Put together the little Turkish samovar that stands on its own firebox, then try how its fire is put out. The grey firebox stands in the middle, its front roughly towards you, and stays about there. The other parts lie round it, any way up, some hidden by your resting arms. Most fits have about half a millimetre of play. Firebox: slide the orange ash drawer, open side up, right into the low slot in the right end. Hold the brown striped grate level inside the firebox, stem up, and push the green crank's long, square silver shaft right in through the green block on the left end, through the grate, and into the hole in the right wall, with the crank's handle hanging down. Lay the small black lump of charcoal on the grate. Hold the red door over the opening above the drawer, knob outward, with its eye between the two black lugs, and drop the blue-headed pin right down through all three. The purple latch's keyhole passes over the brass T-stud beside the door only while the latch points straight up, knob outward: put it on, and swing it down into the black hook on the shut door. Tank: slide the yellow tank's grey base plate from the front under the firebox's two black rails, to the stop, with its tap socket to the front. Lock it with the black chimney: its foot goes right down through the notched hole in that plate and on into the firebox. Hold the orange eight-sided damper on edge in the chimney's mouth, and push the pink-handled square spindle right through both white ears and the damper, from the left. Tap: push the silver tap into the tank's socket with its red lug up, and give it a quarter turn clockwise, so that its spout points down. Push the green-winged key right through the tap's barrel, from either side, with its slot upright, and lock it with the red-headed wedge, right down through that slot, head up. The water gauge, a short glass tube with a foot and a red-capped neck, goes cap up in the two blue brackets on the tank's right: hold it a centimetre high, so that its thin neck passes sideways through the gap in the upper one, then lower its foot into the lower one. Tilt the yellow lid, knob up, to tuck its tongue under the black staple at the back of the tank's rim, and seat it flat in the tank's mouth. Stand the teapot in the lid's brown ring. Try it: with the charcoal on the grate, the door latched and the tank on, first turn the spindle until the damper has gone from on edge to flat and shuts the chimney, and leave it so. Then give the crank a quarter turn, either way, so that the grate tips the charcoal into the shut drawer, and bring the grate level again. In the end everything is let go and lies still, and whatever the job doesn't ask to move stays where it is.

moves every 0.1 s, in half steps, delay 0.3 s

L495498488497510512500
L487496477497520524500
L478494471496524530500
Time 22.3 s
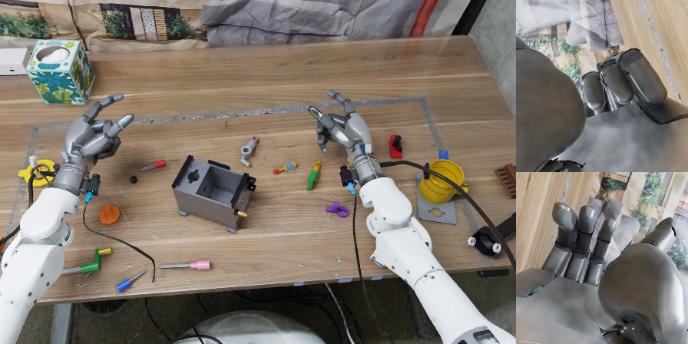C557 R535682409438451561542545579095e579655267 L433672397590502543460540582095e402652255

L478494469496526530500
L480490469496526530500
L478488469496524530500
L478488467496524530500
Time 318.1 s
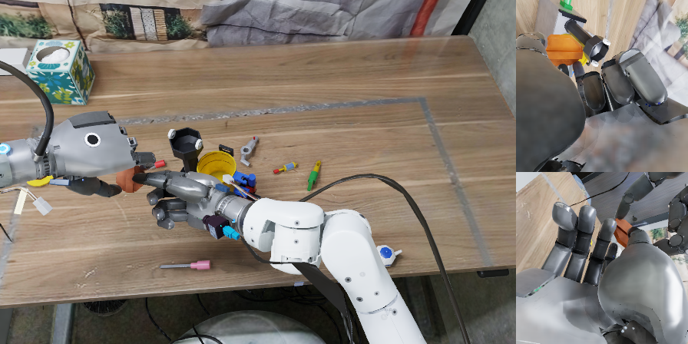C557 R452650343416468544489589543004e562662254 L448647342491590543572476565041e374619242

hold
hold
hold
hold
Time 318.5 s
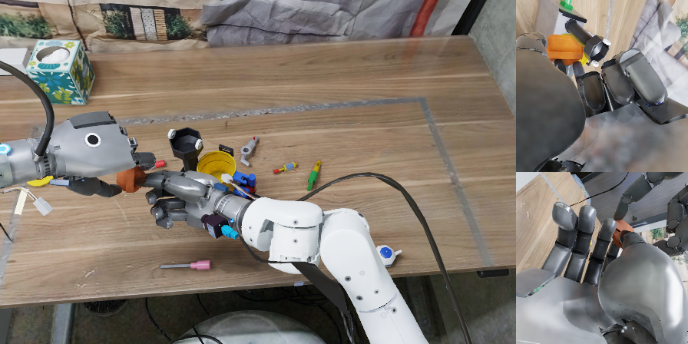C557 R452650343416468544489590543003e562662254 L448647342491590543572476565040e374619242

hold
L498498500500500500527
L498498500500500500527
L500500500500500500520
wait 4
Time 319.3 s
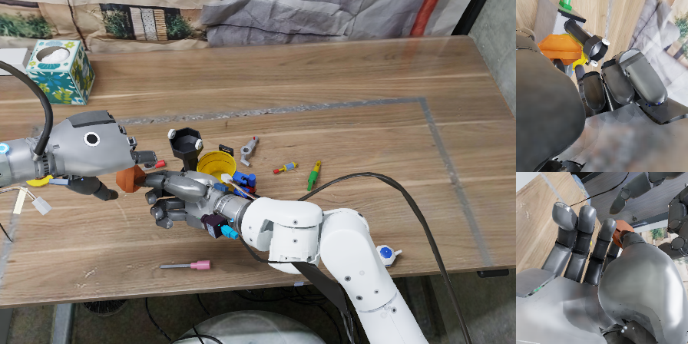C557 R452650343416468544489590543003e562662254 L448647342491590543572476565060e374619242

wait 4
L498478494
L495456488
L495446492498500498470
L494448496496498494470
L497456510489496483488e499496518
L501464520484496473500e502504526
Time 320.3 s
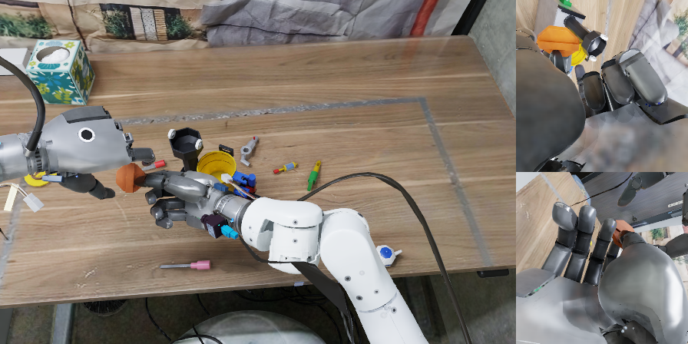C557 R452650343416468544489590543003e562662254 L448641340493591541572476565045e373617242

L500470526480496469500
L498472526480494469500
L494474530480492471500
L492474530480492471500e508516529
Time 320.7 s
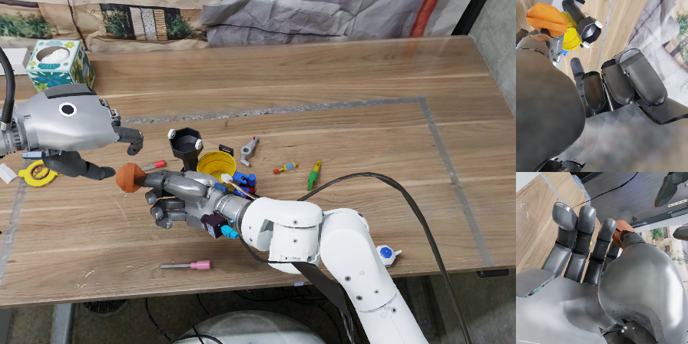C557 R452650343416468544489590543003e562662254 L449632342508595531566472569030e373615246

L488474531478490471500e510522529
L490472533478490469500
L484474533478488471500
L482478533478488473500
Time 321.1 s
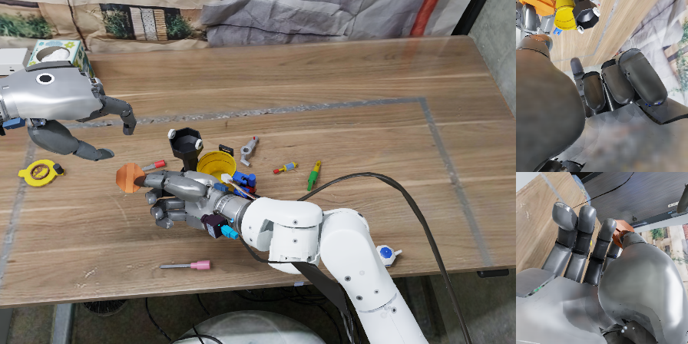C557 R452650343416468544489590543003e562662254 L448627346525595519558469576030e373615250

L478482533476486472500
L476484533476486472500
L474492534475484476500
L472498536475484478500
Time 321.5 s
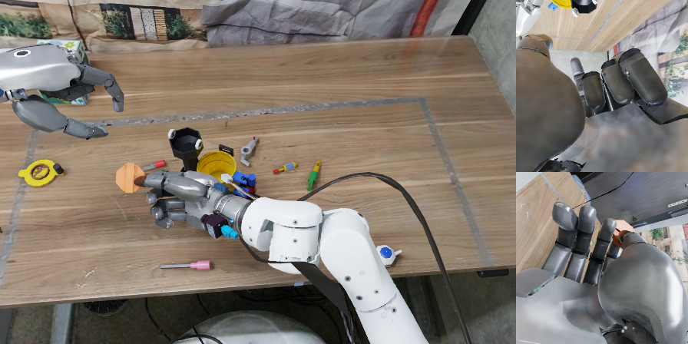C557 R452650343416468544489590543003e562662254 L445621353546589506543472586030e374618254

L472506532473482478500
L472512532473480478500
L472524528471480482500
L474532526471480484500
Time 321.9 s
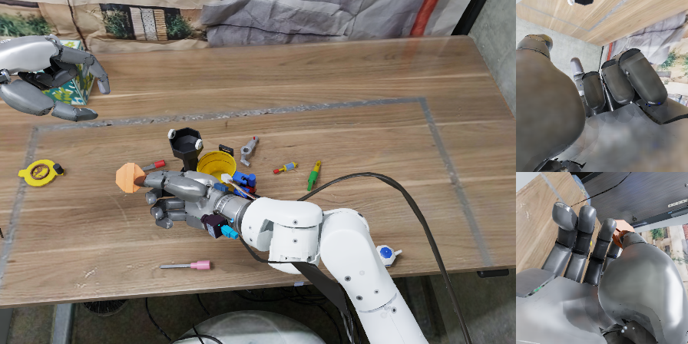C557 R452650343416468544489590543003e562662254 L439620360560580497529482594030e375619255

L479548521469480486500
L481558517469480488500
L490570505470482494500
L500576496472484498500
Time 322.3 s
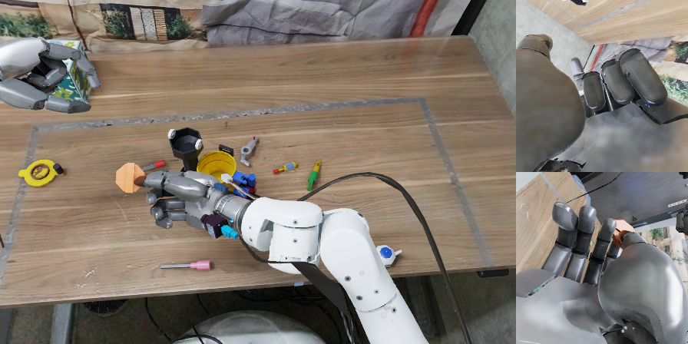C557 R452650343416468544489590543003e562662254 L434625366570571491514499599030e375619253

L504564492478488501500
L511562487482492503500
L515566483484492505500e503512482
L517574479482492505500e505514480
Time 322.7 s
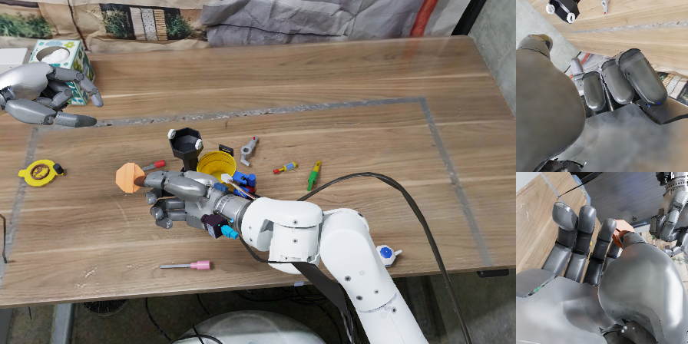C557 R452650343416468544489590543003e562662254 L433639367573567487502518598030e375620250

L513544485488496501500
L515542481492498505500
L520556475492498507500
L524568467487498509500
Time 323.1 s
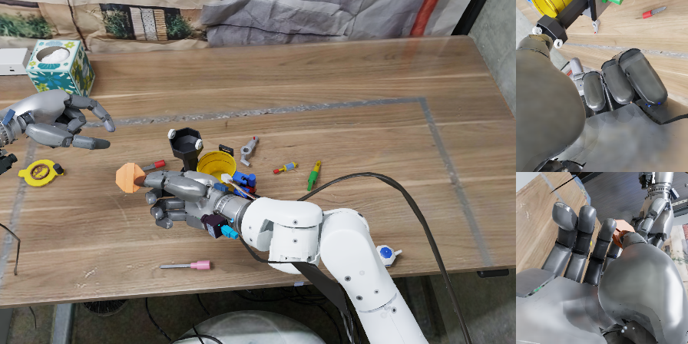C557 R452650343416468544489590543003e562662254 L435651364572567483496528596030e375621247

L517546477492500505500
L520542475494500506500e505512488
L522552471495500510500e505514484
L530562462493502510500
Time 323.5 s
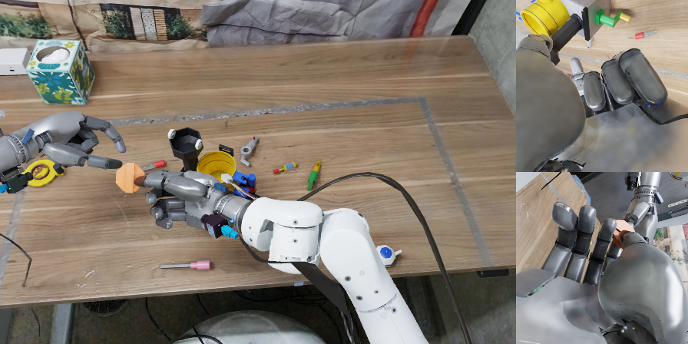C557 R452650343416468544489590543003e562662254 L439661359569570480493534594030e375622244

L522538473496502506500
L520540471496502506500
L522550467497502510500
L529562456495504512500
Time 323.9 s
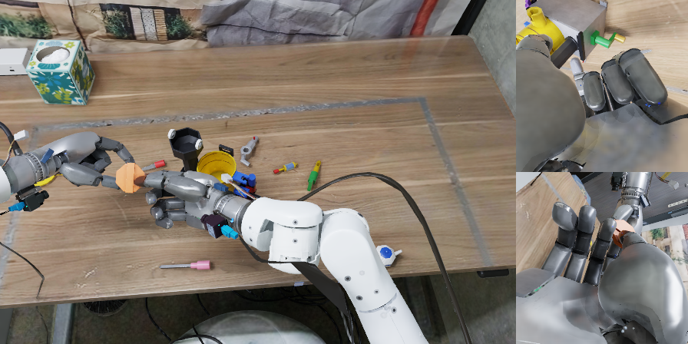C557 R452650343416468544489590543003e562662254 L443671354564573478491536593030e376623242

L522542467498504508500
L522538469499506508500
L524548463503506512500e505512484
L533558452501508514500e507514480
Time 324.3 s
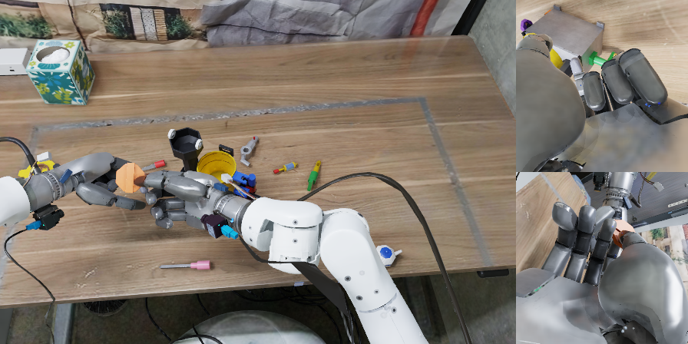C557 R452650343416468544489590543003e562662254 L446680348559577476490537593030e376624240

L526538466500504506500
L528534468503506508500
L528544464509508517500
L539552450509510517500
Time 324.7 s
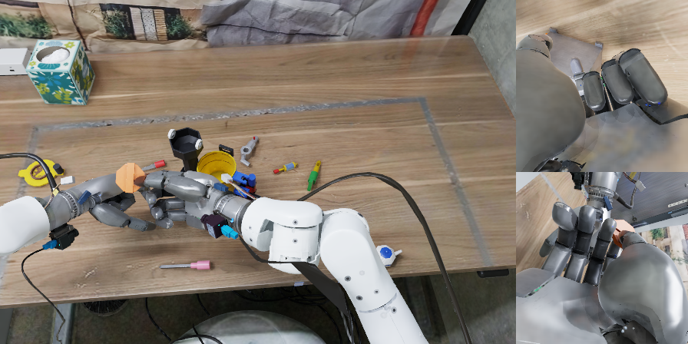C557 R452650343416468544489590543003e562662254 L451689342551582475491534594030e376625237

L545548453515512519500
L547542457519512519500
L538526464511510511500
L538516474513508509500
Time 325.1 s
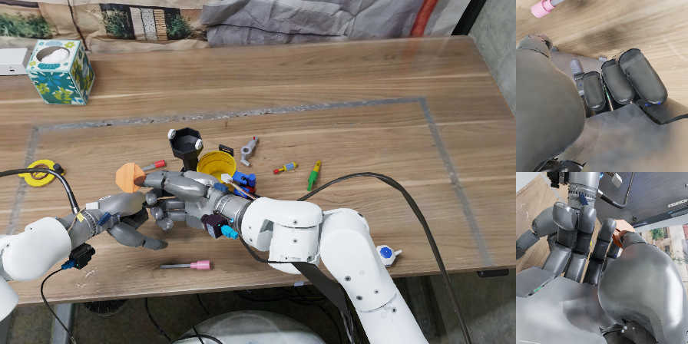C557 R452650343416468544489590543003e562662254 L456697336538591482492523597030e377626235

L535508486519506513500
L541506483515506509500
L533510488510506505500
L522512495506502502500
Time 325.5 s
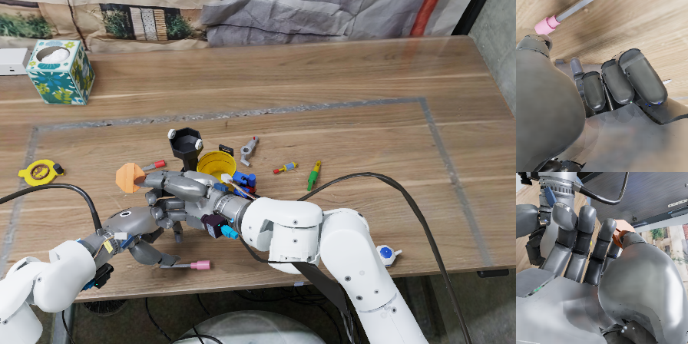C557 R452650343416468544489590543003e562662254 L461701333528595490496511599030e378628234

L516514499504500500500
L514512499504500500500
L510512501
L510512501504502502500
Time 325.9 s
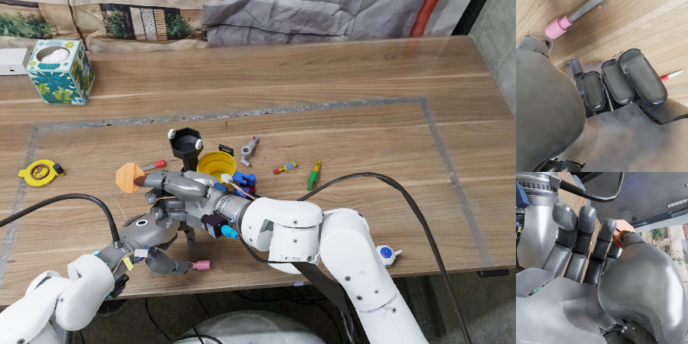C557 R452650343416468544489590543003e562662254 L467703331524597497498504600030e380631233

L510512501
L510506499
L504502500
hold
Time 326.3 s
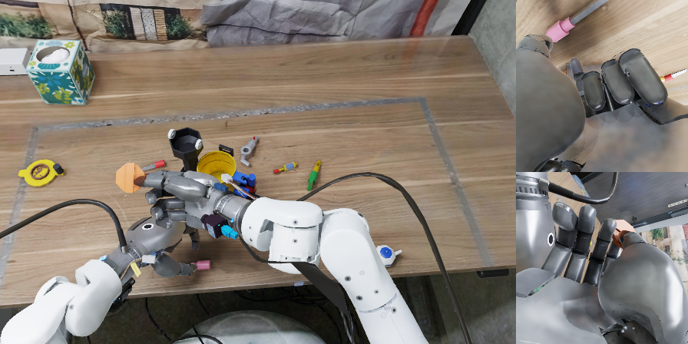C557 R452650343416468544489590543003e562662254 L469706330523597499499501600030e381633233

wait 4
L506514502
L510526503502500498500
L510530499
L508528497
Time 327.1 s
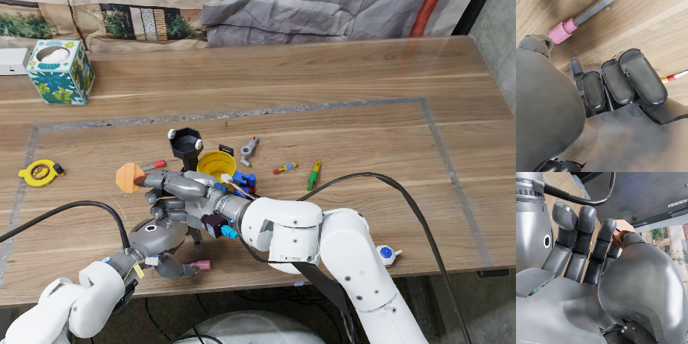C557 R452650343416468544489590543003e562662254 L469707331523597500499501600030e382635233

L506522498
L506518498
L506516500500498500500
L506514500
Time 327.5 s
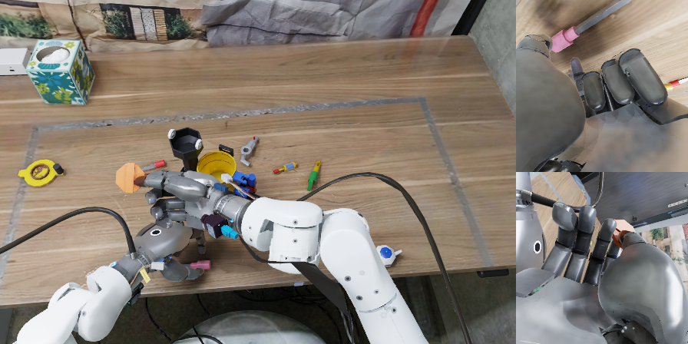C557 R452650343416468544489590543003e562662254 L471712331524597500499500600030e385638233

L504512498500500498500
L502512500
L502508500500500500469
L502504498500500500469
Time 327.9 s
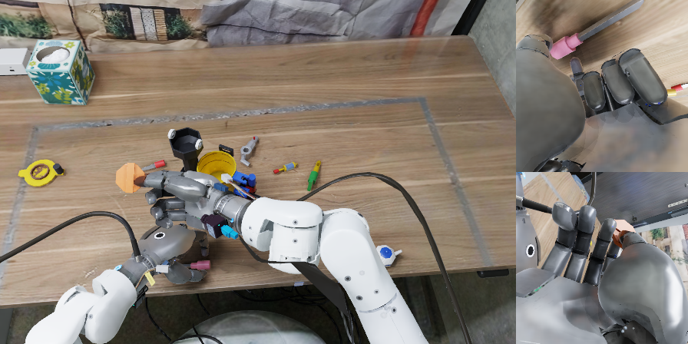C557 R452650343416468544489590543003e562662254 L472715331524597501498500600030e386639233

L502500498500500500489
L502500498500500500489
L500500498500500500489
hold
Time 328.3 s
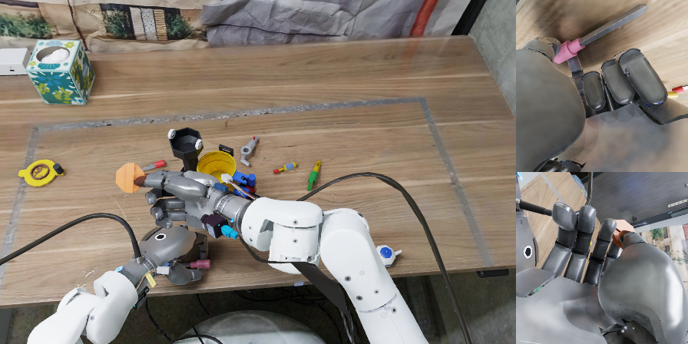C557 R452650343416468544489590543003e562662254 L472716331524597501498500600014e386639233

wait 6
L500476500
L500452500
L471460508502502502490
L443482514
L439496516500500506490
L437502516500500506490
L433504512
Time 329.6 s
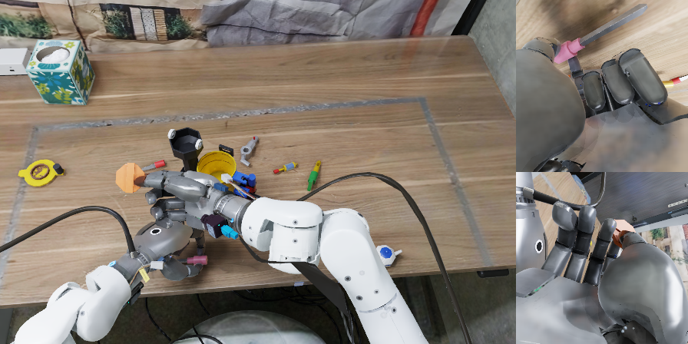C557 R452650343416468544489590543003e562662254 L470709331525597500499500600014e383636233

L419508515500500506490
L443506512
L445502513
L435502510
